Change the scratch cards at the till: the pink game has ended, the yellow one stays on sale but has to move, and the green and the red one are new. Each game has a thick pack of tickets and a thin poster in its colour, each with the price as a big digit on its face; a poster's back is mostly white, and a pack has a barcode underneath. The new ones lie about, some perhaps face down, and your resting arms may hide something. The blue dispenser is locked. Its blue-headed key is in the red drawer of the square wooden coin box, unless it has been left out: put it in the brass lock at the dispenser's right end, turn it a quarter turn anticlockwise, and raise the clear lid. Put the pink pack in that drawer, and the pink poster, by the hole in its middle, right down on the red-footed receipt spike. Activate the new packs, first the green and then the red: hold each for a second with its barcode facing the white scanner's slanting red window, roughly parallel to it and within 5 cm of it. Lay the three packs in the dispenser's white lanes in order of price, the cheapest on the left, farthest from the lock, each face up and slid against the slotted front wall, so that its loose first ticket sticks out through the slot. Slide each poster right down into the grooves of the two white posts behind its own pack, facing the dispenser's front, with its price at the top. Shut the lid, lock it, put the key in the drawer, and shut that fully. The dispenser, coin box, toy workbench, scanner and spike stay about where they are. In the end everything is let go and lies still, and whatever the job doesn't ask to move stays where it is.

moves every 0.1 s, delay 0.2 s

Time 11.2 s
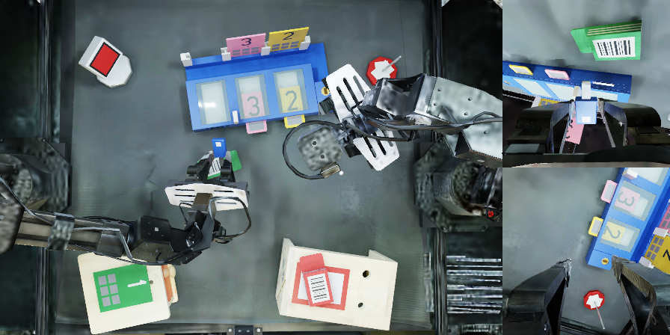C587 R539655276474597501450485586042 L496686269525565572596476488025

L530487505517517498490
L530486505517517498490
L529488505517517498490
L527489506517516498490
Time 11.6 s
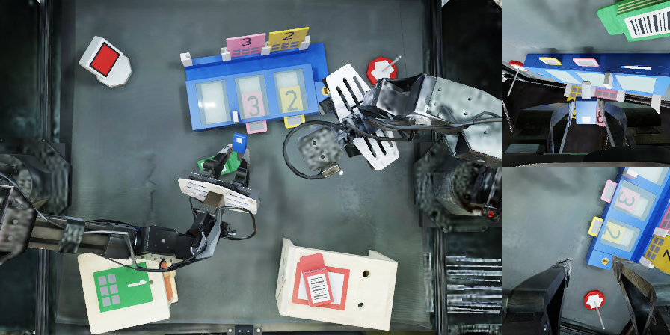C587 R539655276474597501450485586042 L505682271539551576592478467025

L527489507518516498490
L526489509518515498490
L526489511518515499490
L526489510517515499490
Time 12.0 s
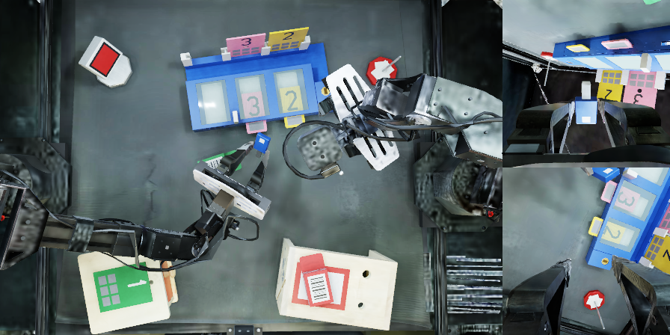C587 R539655276474597501450485586042 L515678271556535575582485445025

L525490510517515498490
L525489510517515498490
L525490509517515498490
L522491508515513499490
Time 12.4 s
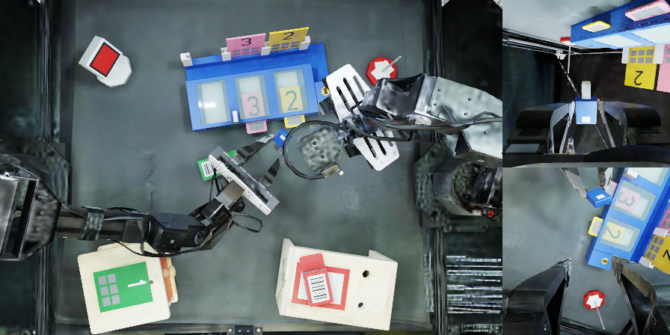C587 R539655276474597501450485586042 L524674273570520568570497429025

L517493507512510499490
L514494505510509499490
L512494505508507498490
L510495506507506499490
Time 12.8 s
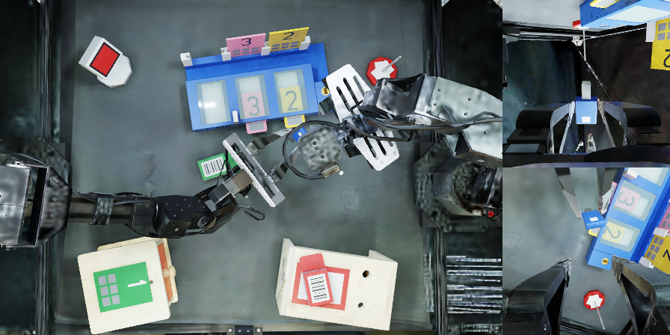C587 R539655276474597501450485586042 L531671274580509559558509419025

L508495506506504499490
L508494505505504498490
L506496505503502498490
L506494505503502498490
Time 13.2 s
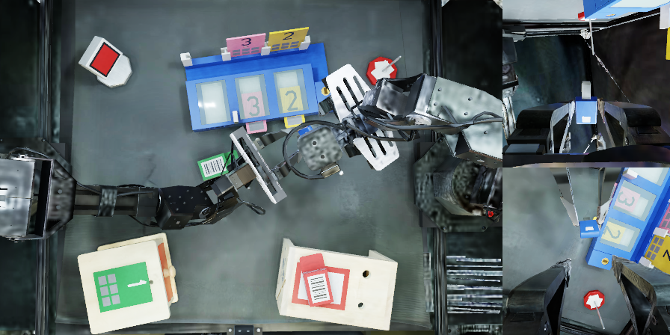C587 R539655276474597501450485586042 L533671275584505554553514416025

L507493505504503498490
L508492506504503498490
L506494507503501498490
L504495506
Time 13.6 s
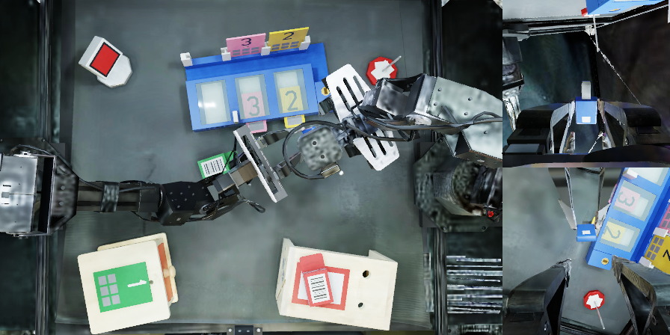C587 R539655276474597501450485586042 L535670275586504551550517415025

L502495504
L502494504
L502494504
L502494504
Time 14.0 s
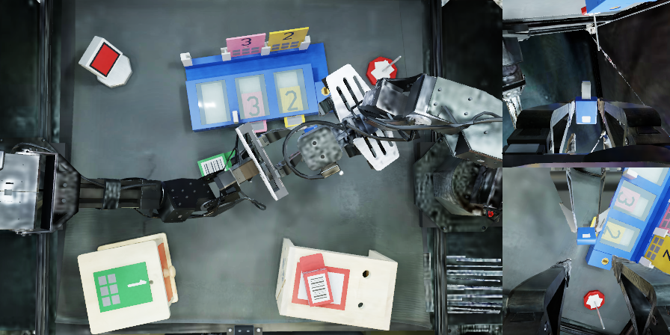C587 R539655276474597501450485586042 L535671275586503550549518415025

L501496504
L501497503
L500499502
hold
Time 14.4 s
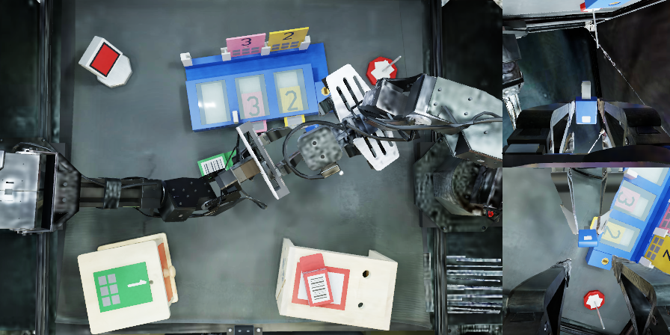C587 R539655276474597501450485586042 L536669276586502551550517415025

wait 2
R500503500
R499506500
R498512500501499500500
R497517501
R497520501
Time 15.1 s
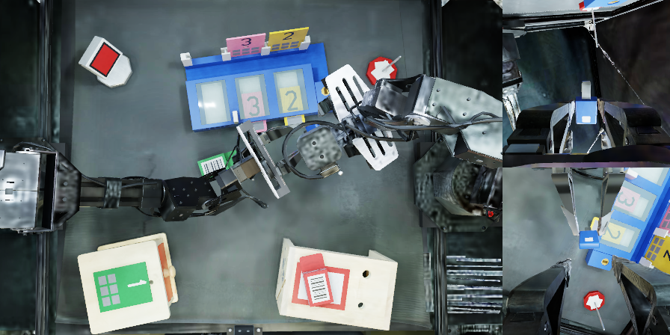C587 R539658277474596502450485585042 L536669276586502551550517415025

R497518501
R497514501
R497512500
R497510500
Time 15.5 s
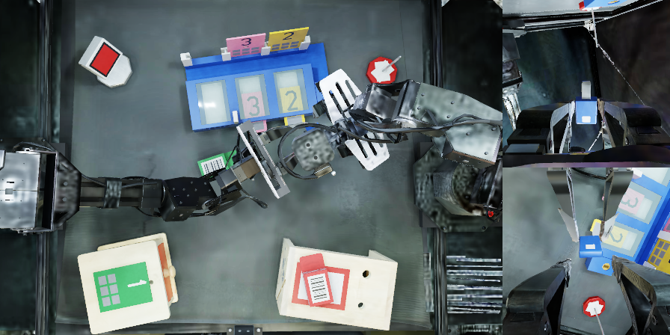C587 R537663277474596502450485585042 L536669276586501551550517415025

R498509500
R498508500
R499507499
R499506499
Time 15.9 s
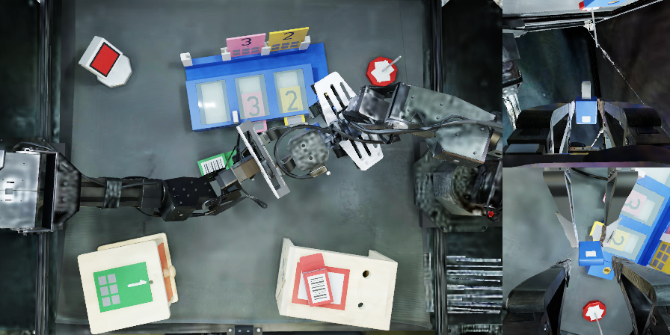C587 R537666277474596502450485585042 L536669276586501551550517415025

R499507500
R499505500
R500503500
hold
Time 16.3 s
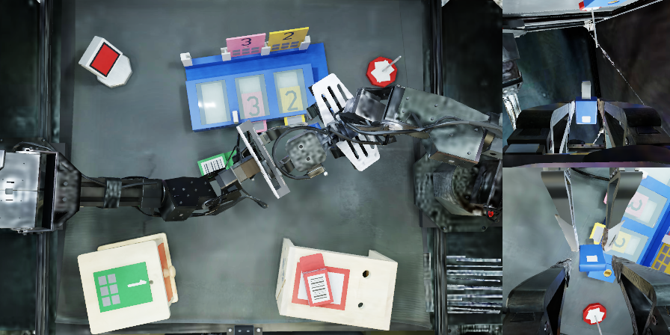C587 R536668277474596502450485585042 L536669276586501551550517415025

hold
hold
R500501499500499500472
R500501499500499500472
R500500500500500501483
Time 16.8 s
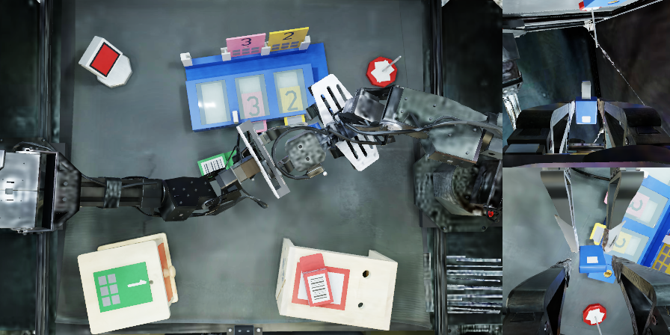C587 R536668277474596502450484585030 L536669276586501551550517415025

R500500499500500501489
R500500499500500500489
R500500500500500500489
hold
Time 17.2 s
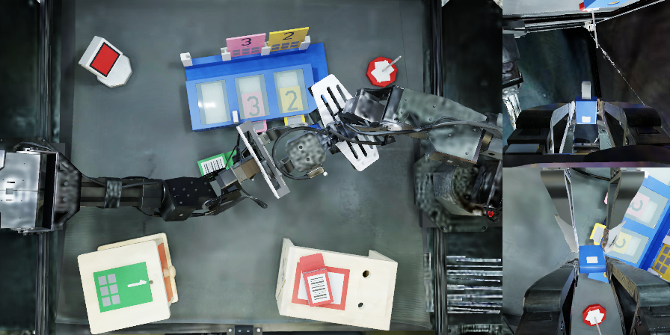C587 R536668277474596502449484585025 L536669276586502551550517415025

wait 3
L500500500500500500516
L500499500500500500516
L500500500500500500512
hold
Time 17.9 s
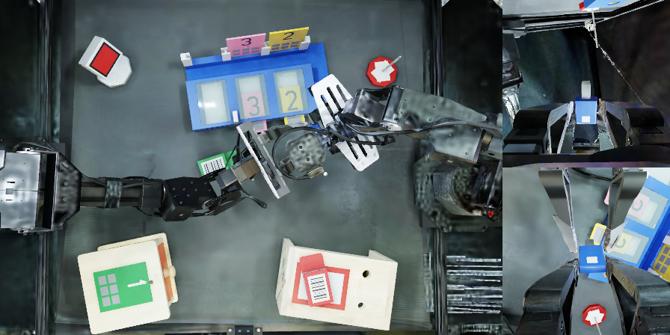C587 R536668277474596502449484585025 L536669276586502551550517415039

hold
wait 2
L489500494
L479499488
L470498481
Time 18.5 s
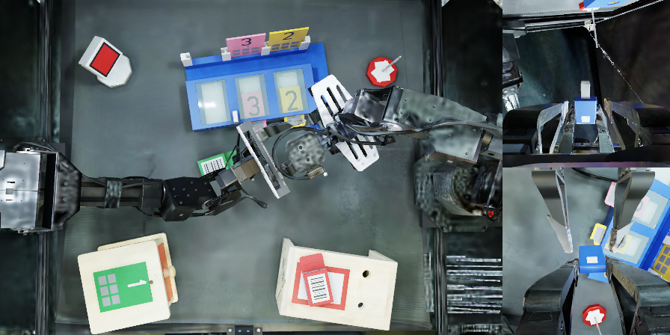C587 R536668277474596502449484585025 L534670277585502552551517416040

L468498475
R503501505499502498490 L478498481481501489500
R505503511499505497490 L489500489463501479500
R510507523498510493490 L495501495454501473500
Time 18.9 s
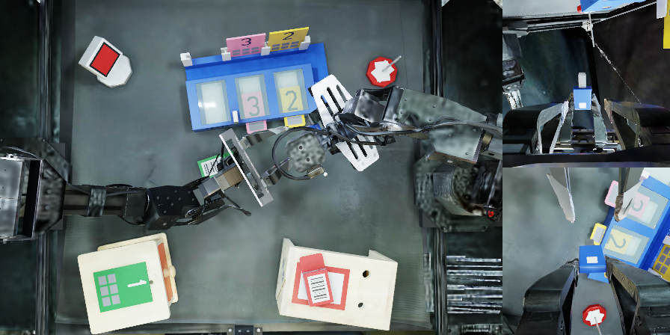C587 R536668277474597502449485585025 L526669271586501552551508415040

R513509534498515491490 L497501497452500472500
R510505527499512493490 L498501496470501483500
R510505528499513493490 L499502495471501484500
R511506531498515491490 L500501495464501480500
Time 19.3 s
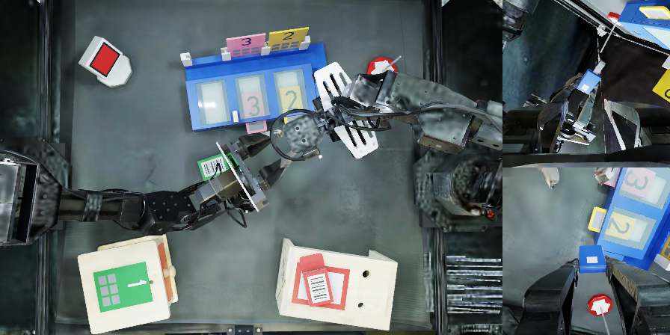C587 R541672285484599502459491591025 L525669272585501552545448427040

R510505529498513492490 L500501494469501483500
R512507531499514492490 L500500493466501480500
R512509533499515491490 L500499494458500476500
R511515530499514492490 L501498494452500471488
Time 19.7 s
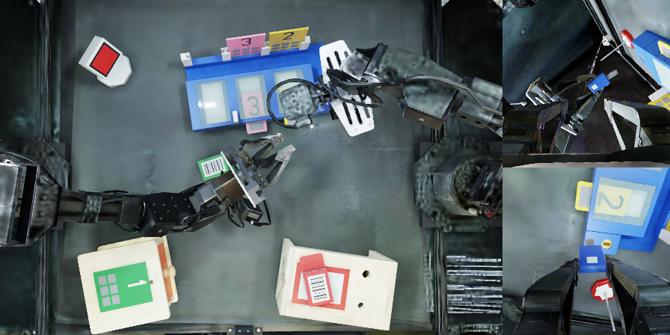C587 R545676294496600501474498596025 L524670272585501552525411462040

R509519523499510494490 L501497494451500470488
R504516513500505498490 L501496494450501470493
R500513507 L501495495450501470500
R500508504 L501496495450501470500
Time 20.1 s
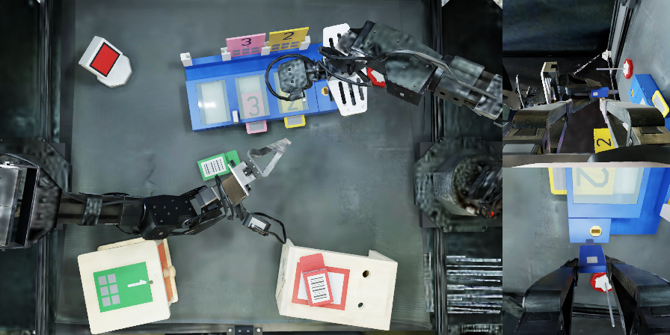C587 R547681301502600500483501599025 L524671272585501552492401515029

R502504502 L501496495450500471500
R503501502 L501496495451500471500
R503500502 L500496495451500471500
R502500502 L497496497469498480500
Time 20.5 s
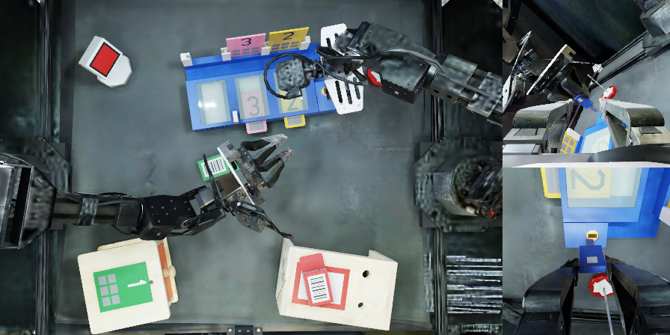C587 R547683301502600500483500599025 L525671271585501552456447572029

R502500502 L493497498486496491500
R502500502 L485499498494491497500
R502500501 L479500498494486497500
L475500496494483497500
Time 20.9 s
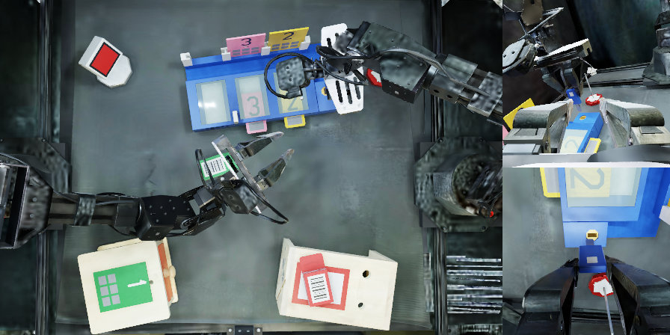C587 R547683301502600500484500599025 L523670273582501558445469578029

L473501497494481497500
L472501499494480497500
L472502499494480497500
L472503500494480497500
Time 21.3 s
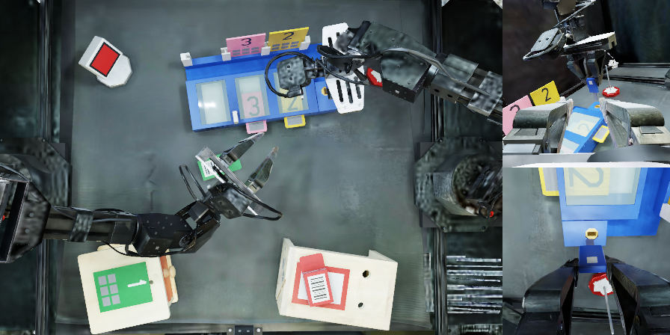C587 R548683301502600500484500599025 L512670273564503577425479563029

L472505499494480498500
L472506499494480498500
L472507498494481498500
L472507499494481499500
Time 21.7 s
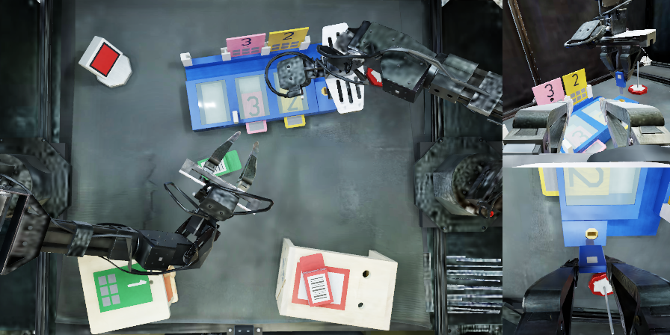C587 R548683301502600500484500599025 L502670274542507590411487543029

L472506499494480499500
L472506499494480498500
L472506498494480497500
L474506497494482498500
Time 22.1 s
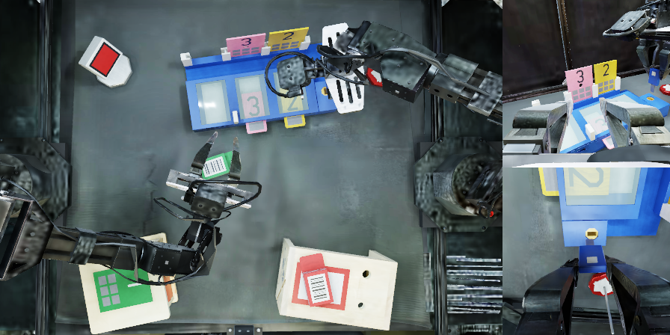C587 R548683301502600500484500599025 L492671275519514597402493520029

L477505497495484498500
L482504498496487499500
L485504499497489499500
L488504499498491500500
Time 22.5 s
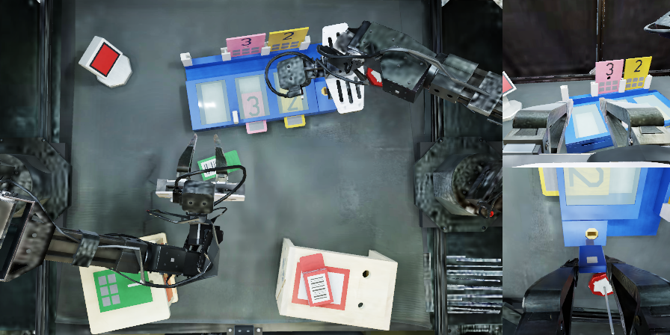C587 R548683301502600500484500599025 L485671275502519598400497502029

L489504501498493500500
L491504501498494500500
L493504500499495500500
L495502500499496500500
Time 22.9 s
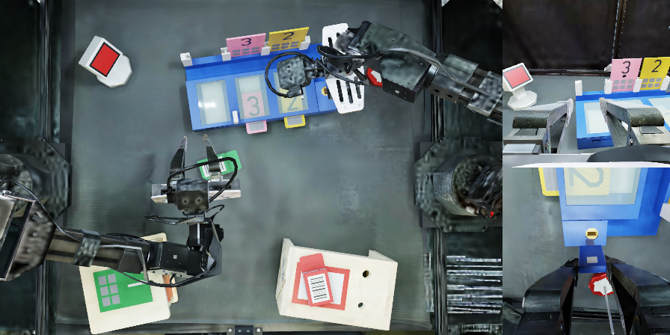C587 R548683301502600500485500599025 L481672274492522597400498493029

L495502501499496500500
L495502501499496500500
L495502501499496500500
L497502500
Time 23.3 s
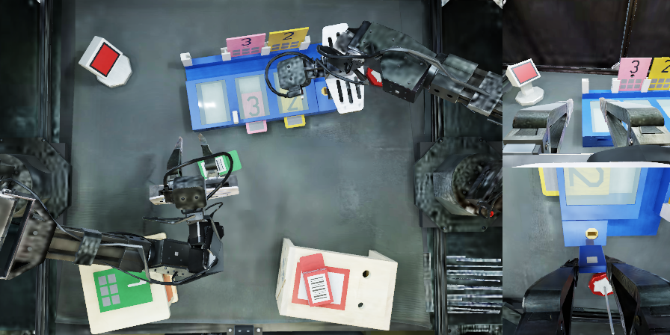C587 R548683301502600500485500599025 L479672275487524596401499487029

L498502500
L500502500
hold
hold
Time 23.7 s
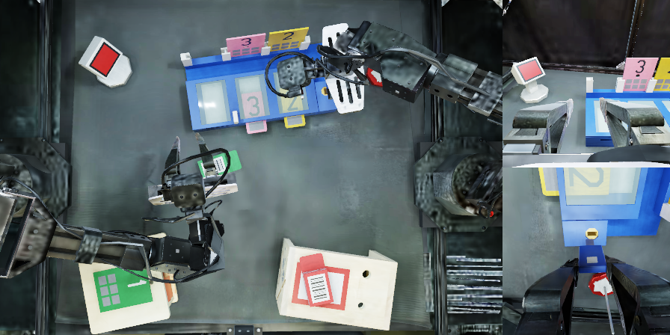C587 R548683301502600500485500599025 L478672275485525596401499485029

R500501501
hold
R500504501500501499490
R500505502
R500507502
R501510502
R501509502
R501509503
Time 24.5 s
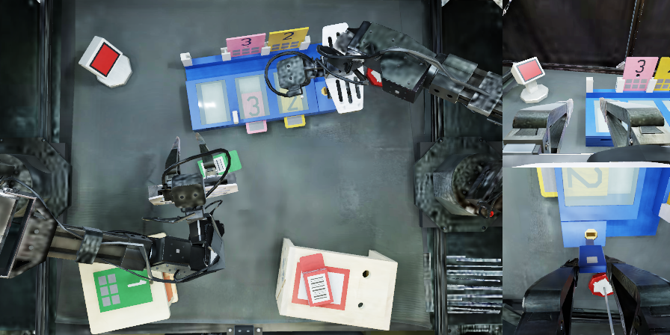C587 R547684302502600501485500599025 L478673275485525596401499485029

R501509503500501499490
R502509503
R502508503
R502507503
